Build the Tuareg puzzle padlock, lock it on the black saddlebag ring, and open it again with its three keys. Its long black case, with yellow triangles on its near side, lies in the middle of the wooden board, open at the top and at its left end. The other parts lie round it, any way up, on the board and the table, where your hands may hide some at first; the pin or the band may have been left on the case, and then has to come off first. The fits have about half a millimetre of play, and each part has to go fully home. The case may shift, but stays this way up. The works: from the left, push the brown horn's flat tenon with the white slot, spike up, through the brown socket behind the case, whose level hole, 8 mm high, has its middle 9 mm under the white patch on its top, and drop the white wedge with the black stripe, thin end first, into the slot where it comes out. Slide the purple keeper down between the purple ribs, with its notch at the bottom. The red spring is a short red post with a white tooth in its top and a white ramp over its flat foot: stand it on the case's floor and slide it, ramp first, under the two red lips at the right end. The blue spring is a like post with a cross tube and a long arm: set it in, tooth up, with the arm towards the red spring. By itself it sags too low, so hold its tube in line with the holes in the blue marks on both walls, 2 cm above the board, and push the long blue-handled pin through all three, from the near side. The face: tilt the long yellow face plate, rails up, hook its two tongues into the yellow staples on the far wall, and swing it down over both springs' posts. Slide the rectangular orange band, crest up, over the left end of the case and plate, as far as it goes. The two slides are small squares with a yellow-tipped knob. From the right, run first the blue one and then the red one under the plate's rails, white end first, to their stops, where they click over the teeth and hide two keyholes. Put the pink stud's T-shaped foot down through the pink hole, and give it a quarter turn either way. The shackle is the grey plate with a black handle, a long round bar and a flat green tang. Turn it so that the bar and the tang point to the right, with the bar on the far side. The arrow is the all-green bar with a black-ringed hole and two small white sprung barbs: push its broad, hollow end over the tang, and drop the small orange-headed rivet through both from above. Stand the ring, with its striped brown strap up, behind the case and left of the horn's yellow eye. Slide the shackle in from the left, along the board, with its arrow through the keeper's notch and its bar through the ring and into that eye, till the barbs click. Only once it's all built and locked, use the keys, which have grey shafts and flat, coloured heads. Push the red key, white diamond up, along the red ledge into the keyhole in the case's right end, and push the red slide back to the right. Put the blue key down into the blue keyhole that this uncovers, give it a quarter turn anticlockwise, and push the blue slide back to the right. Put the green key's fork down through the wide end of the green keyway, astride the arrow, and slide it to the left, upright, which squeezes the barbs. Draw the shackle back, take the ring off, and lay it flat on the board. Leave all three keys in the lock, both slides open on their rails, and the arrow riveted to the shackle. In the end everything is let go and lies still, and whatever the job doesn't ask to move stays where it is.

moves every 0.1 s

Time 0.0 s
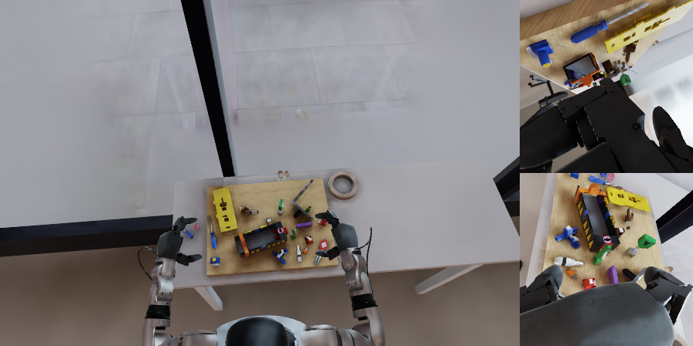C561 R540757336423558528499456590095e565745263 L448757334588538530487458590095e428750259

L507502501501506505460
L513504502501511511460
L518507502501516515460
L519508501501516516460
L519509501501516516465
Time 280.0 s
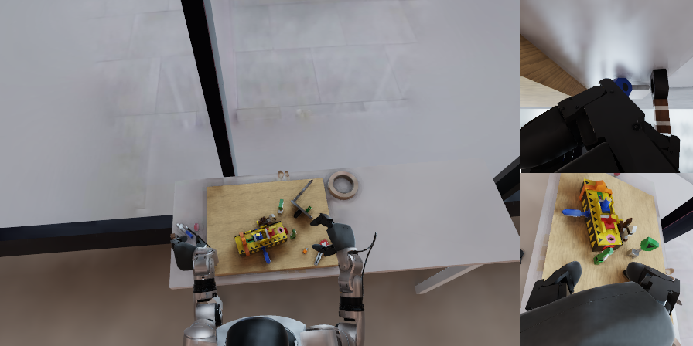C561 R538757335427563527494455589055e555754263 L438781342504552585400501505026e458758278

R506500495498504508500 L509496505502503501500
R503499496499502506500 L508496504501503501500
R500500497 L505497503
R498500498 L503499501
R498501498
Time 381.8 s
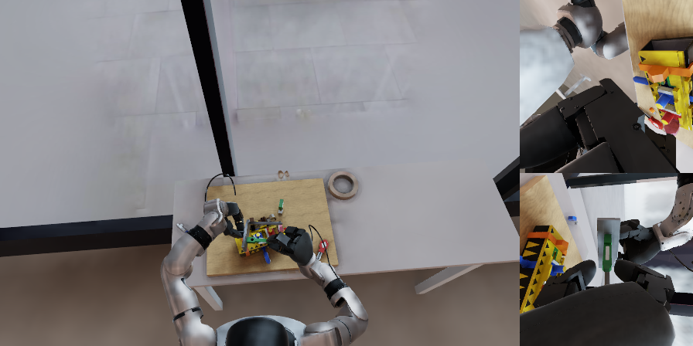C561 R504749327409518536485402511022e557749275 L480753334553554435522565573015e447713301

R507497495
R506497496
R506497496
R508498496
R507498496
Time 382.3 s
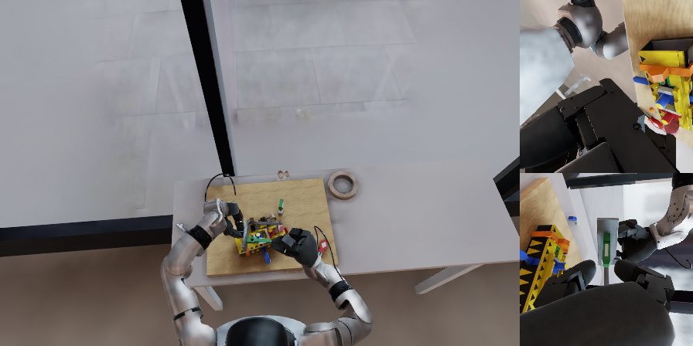C561 R508748326408517536486402511022e559748273 L480753334553554435522565573015e447713301

R507498496
R506498496
R504498497
R502499499
hold
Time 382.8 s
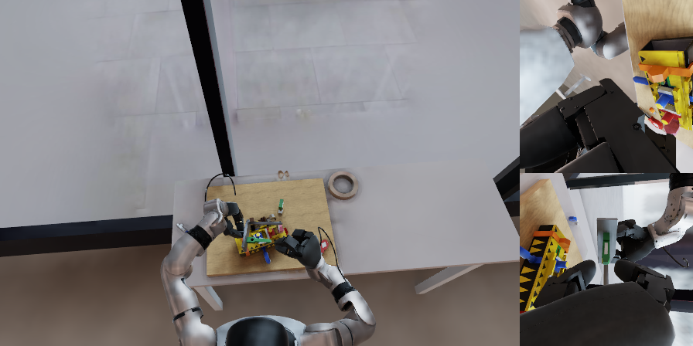C561 R509747325408517536486402510022e561747272 L480753334553554435522565573015e447713301

hold
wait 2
R505503501496503493500
R509506502494505486500
R510507502492506482500
R509507503493506482500
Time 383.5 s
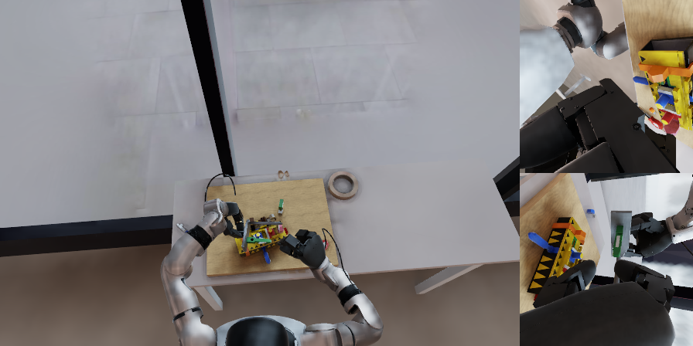C561 R513750325415534539471406518022e564744270 L480753334553554435522565573015e447713301

R510508503492507482500
R510508503492507481500
R511508503492507481500
R511509503493507481500
R511510503493507481500
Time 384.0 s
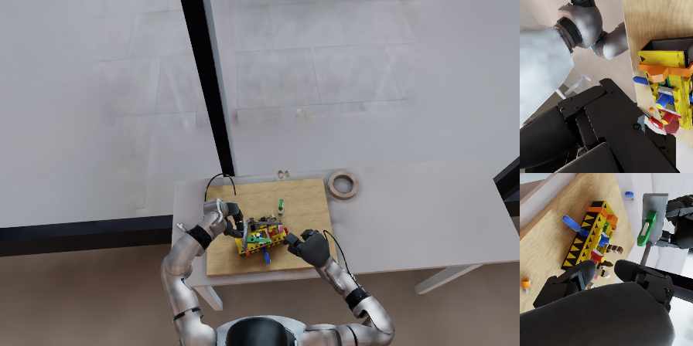C561 R517754326433562541447422533022e569738267 L480753334553554435522565573015e447713301

R511512503492507481500
R512513503492507480500
R512515503492507480500
R512516503493507479500
R512518503493507479500
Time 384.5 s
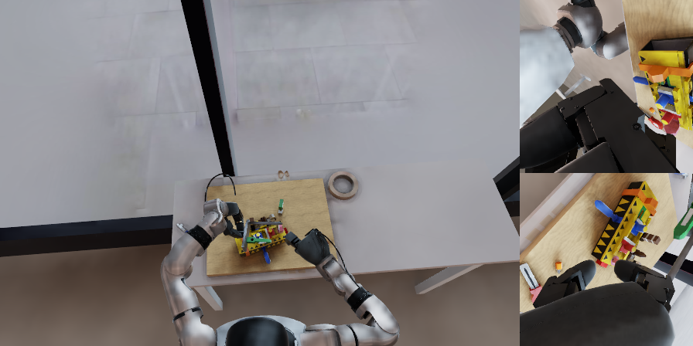C561 R522760328458583537432445548022e570735267 L480753334553554435522565573015e447713301

R513519503493507479500
R513520503493507479500
R513521503493507479500
R512521503493507479500
R512521502493506481500
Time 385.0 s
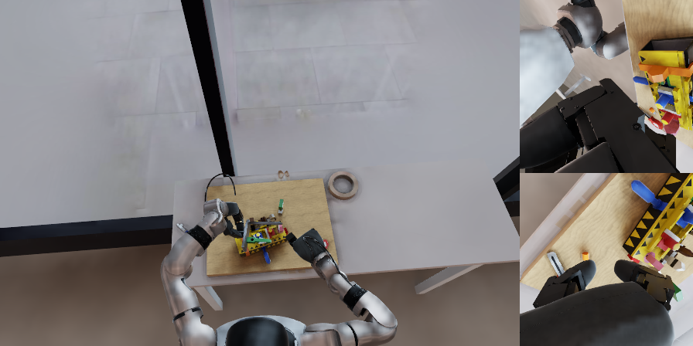C561 R527769329488595529424473559022e570735270 L480753334553554435522565573015e447713301

R511518502494506483500
R511516502495505485500
R507509502498503490500
R506507502498502492500
R505507502498502493500
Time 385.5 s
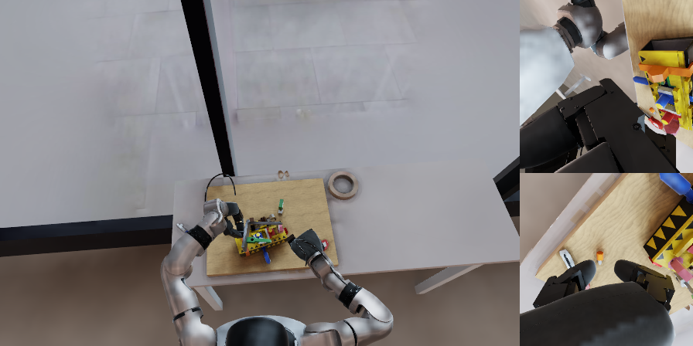C561 R530774329505597522424489565022e568737272 L480753334553554435522565573015e447713301

R505507503498503492500
R506507503499503492500
R506507503499503492500
R506506502499502492500
R504503502500501494500
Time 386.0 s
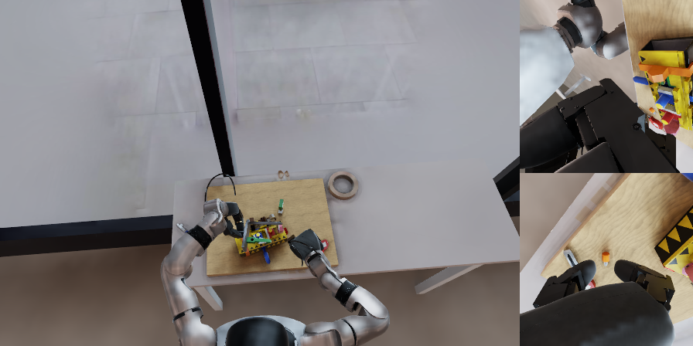C561 R531778329516597518426499567022e567738274 L480753334553554435522565573015e447713301

R503501502500501497500
R501500502
R501499502
R500498502
R501498502
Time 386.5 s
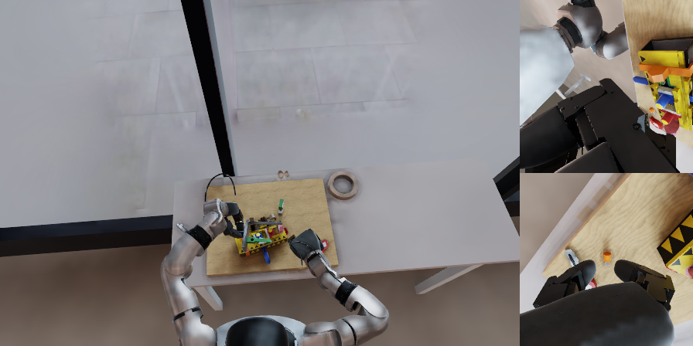C561 R532778330517597518426500568022e566738274 L480753334553554435522565573015e447713301

R501499502
hold
hold
hold
hold
R500506501
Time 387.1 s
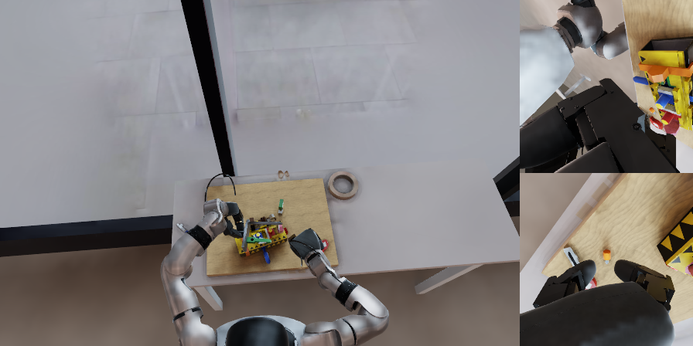C561 R532778330518597518427500568022e566738275 L480753334553554435522565573015e447713301

R501510501
R501512502501499499500
R501511501
R501510500
R501509500
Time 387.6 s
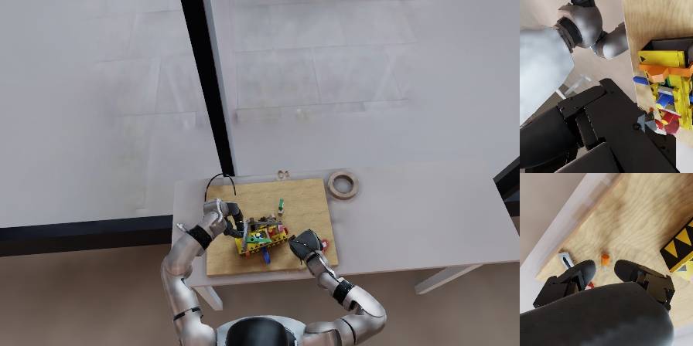C561 R532782331518596520426500568022e565740275 L480753334553554435522565573015e447713301

R501509500
R501509499499500500496
R501508499
R501505499
R500503498
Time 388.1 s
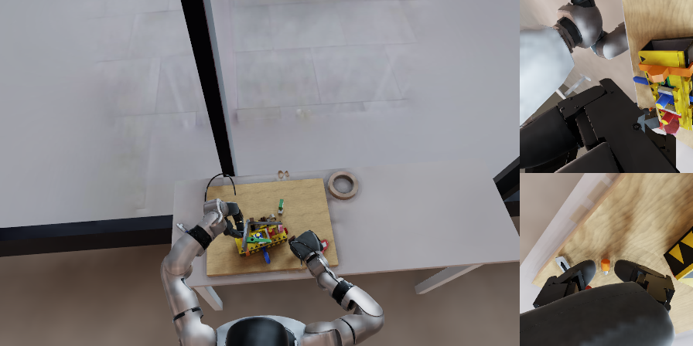C561 R532785331518596519427501568022e564741275 L480753334553554435522565573015e447713301

R500502498
R500501499
R500501498
R500501498
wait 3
R500501500
R499502500
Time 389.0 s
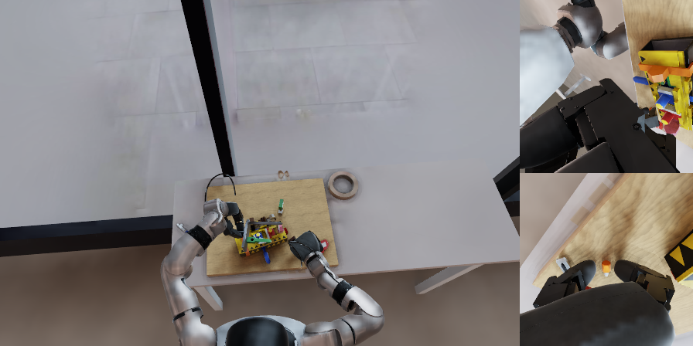C561 R532785331518596519426501567022e564741275 L480753334553554435522565573015e447713301

hold
hold
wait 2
R500501501500500500479
R500502500500500500479
R500501500500500500488
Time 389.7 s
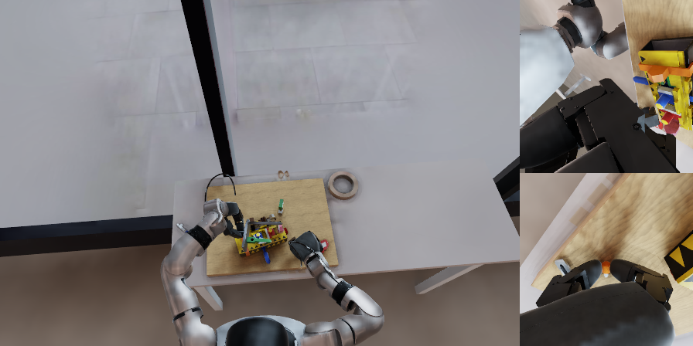C561 R532785331518596519426500568010e564741275 L480753334553554435522565573015e447713301

R500501500500500500494
R500501500500500500494
R500501500500500500494
R500488499
R500476499
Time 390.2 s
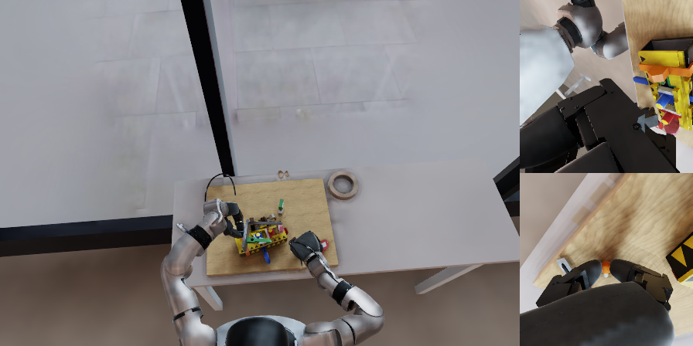C561 R533784330519596518426502567010e565740275 L480753334553554435522565573015e447713301

R498477500
R497485503
R498493503
R500494503
R500495503
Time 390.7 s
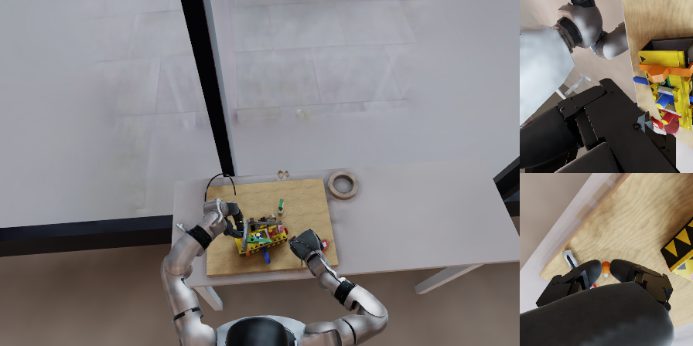C561 R532780330518597518426501567010e566738275 L480753334553554435522565573015e447713301

R500496502
R500498502
hold
hold
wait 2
R498491492500503508494 L506503504507497499490
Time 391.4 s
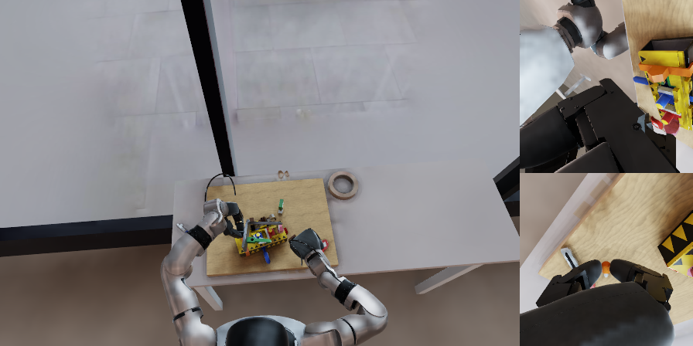C561 R532779330517597519427500568010e566738274 L480753334554555436522564574015e447713301

R496482485499506516494 L513507508514494499490
R492475483499507521494 L518509509518491498490
R490473487500507522494 L520509510520491499490
R491475492500507523494 L520509510520491499490
R492477496500507523494 L521508511521492498490
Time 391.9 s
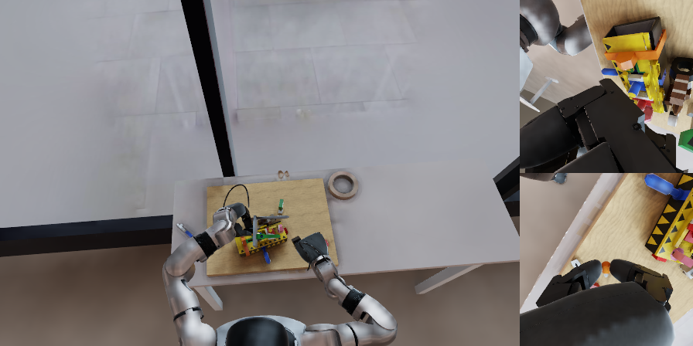C561 R530770325490598516438481576010e570736268 L488758338560569460512542590015e447718301

R493479501500507522494 L520508512521491498490
R494480503500508522494 L520506512521491498490
R494481505500508522494 L512502509514494499490
R494482506499508522494 L504498506508497500490
R495482508499508522494 L500496504504499500490
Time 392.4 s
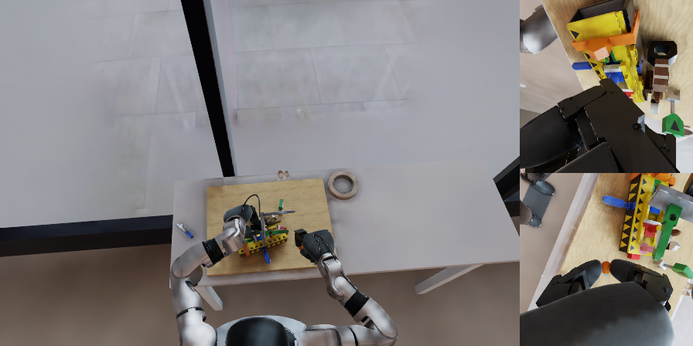C561 R527761327460590519457464582010e569738266 L493761341564574479504524597015e449725301

R495483509499508522494 L501498502
R496485509499508522494 L501498501
R496486510499508521494
R496487509499508521494
R494487509499508521494
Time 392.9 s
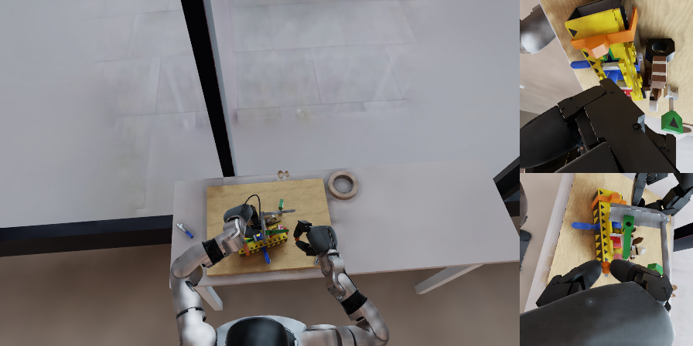C561 R525754331435572524481454587010e566743266 L493760342564574481504522597015e449725301

R492487509499508521494
R490488509499508521494
R487489507499508521494
R484491506499508521494
R476494503499507520494
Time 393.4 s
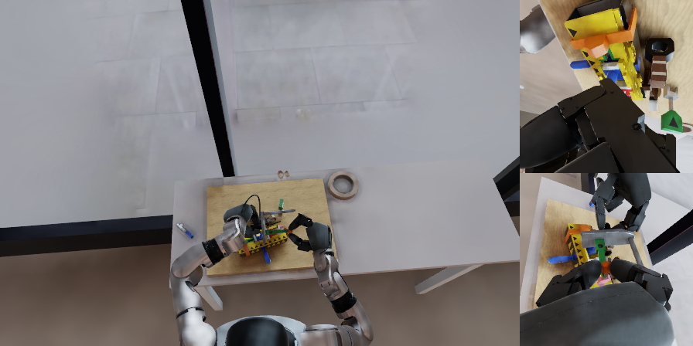C561 R519749335419548533509454588010e559750267 L493760342564574481504522597015e449725301

R473497501499506518494
R476500499499504513494
R479502497499502509494
R480501497500501507494
R481501496500501506494
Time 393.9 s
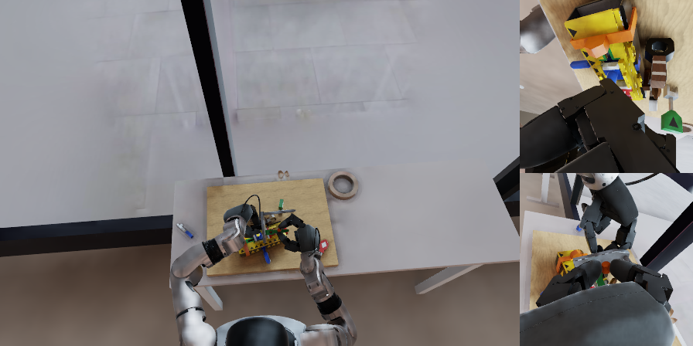C561 R511749336414533539524458588010e550756268 L493760342564574481504522598015e449725301

R483501496501500504494
R485501496501500504494
R486501496501499504494
R486502496500500504494
R486503496500500503494
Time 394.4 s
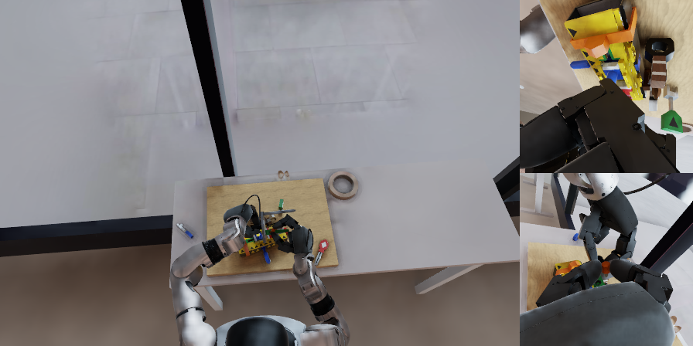C561 R507748336413526542529459587010e546758268 L493760342564574481504522598015e449725301

R488503496
R491504496
R493503496
R494502496
R494502496
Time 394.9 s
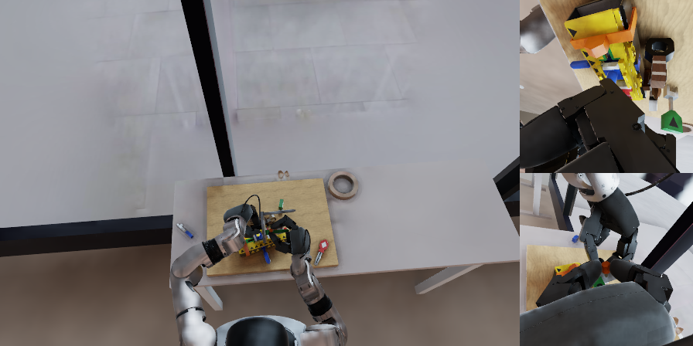C561 R506749335413526542530460586010e545758268 L493760342564574481504522598015e449725301

R494502496
R495501497
R497500498
R498499499
hold
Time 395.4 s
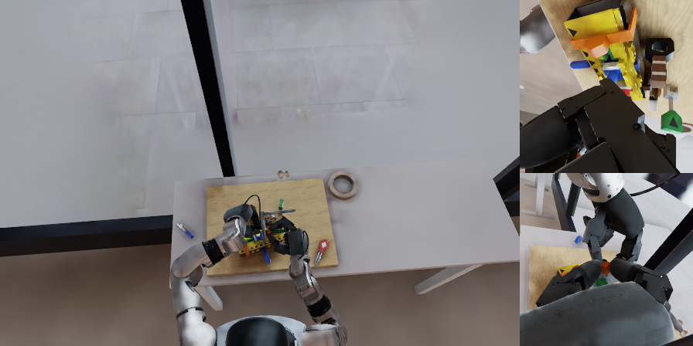C561 R504749335413526541529460587010e545758267 L493760342564574481504522598015e449725301

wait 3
R500503501
R501506501500500501494
R502510502
R502510502499501501494
R502508502
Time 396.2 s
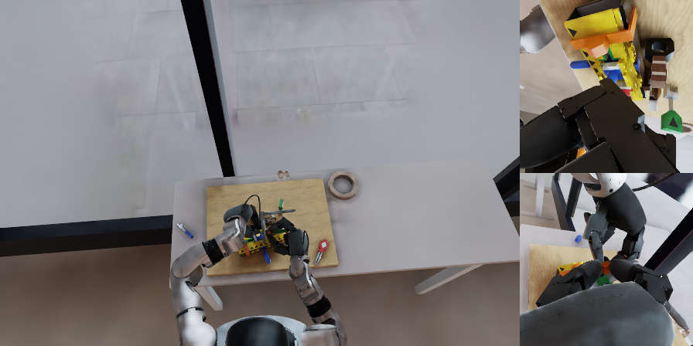C561 R504752335412525541529460587010e544759266 L493760342564574481504522598015e449725301

R502508502
R502509503499502500494
R502508502
R501505501
R501503500
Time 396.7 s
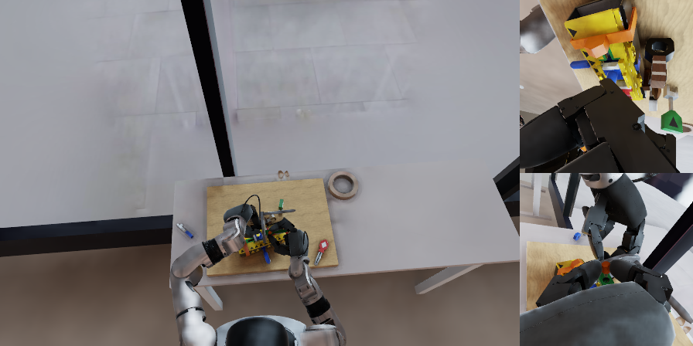C561 R505754336413524543531460586010e544759266 L493760342564574481504522598015e449725301

hold
hold
hold
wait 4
R499501501500499499494
R499502501
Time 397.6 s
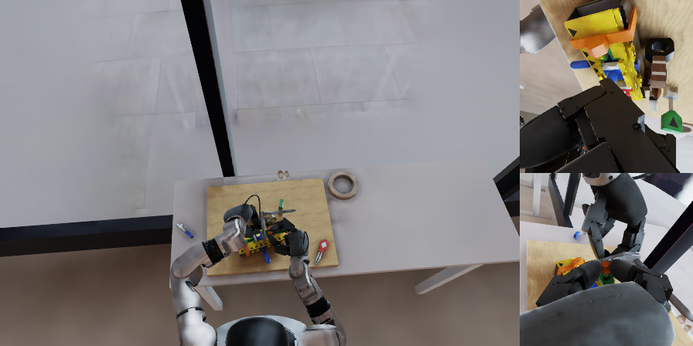C561 R505755336413525543531461587010e544759266 L493760342564574481504522598015e449725301

R498501501
R498499501
R498498501
R498498500
R498498500
R499498500
hold
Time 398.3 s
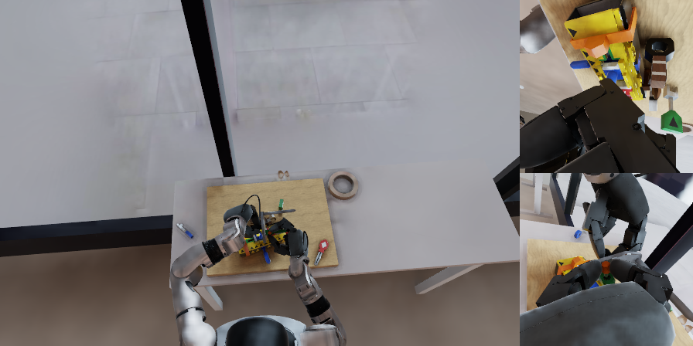C561 R505755336413526542530461587010e544759266 L493760342564574481504522598015e449725301

hold
R500499501
R500499501
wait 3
R501502501
R501504502
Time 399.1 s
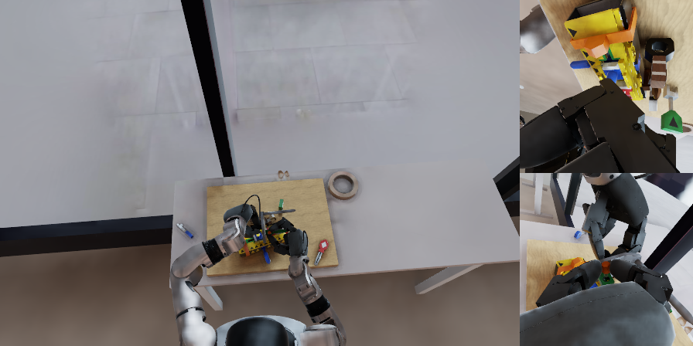C561 R504755336413526542530460587010e544759266 L493760342564574481504522598015e449725301

R501506502
R502506503
R501503502
R501502501
hold
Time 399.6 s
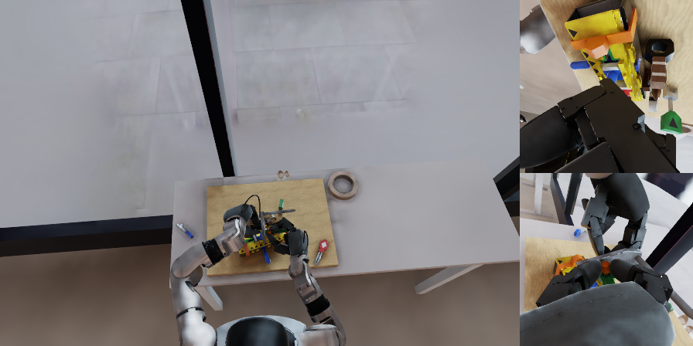C561 R505756337413525542530460587010e544759266 L493760342564574481504522597015e449725301

hold
R501502501
R501503501
R501503501
hold
hold
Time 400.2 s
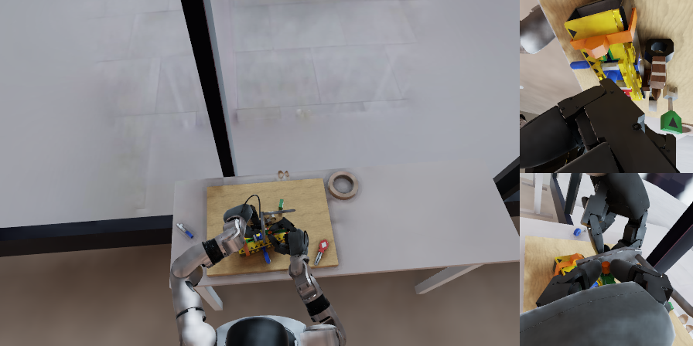C561 R505757337413525542530460587010e544759266 L493760342564574481504522598015e449725301

hold
R501501500501500500523
R501501500501500500523
R501501500500500500515
R501500500500500500511
R501500500500500500508
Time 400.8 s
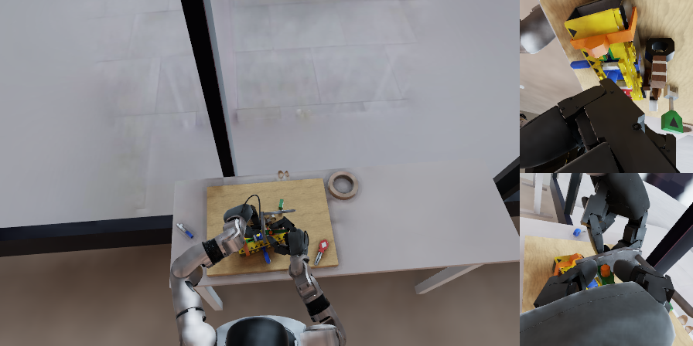C561 R505757337413525542530460586020e544759266 L494760341565574481504522597015e449725301

R501500500500500500507
R500500500500500500506
R500500500500500500505
R500500499500500500505
R500500499500500500505
R500500500500500500505
R499499500500500500505
R499499500500500500505
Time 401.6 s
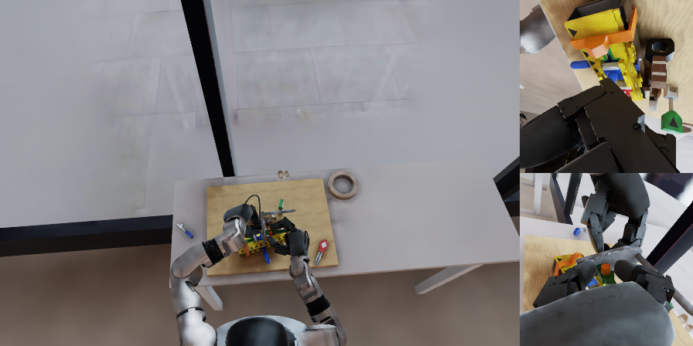C561 R505757337413525542530460587022e544759266 L493760342564574481504522597015e449725301

R503493496500500500505
R507487492
R510482489
R510482488
R506488492
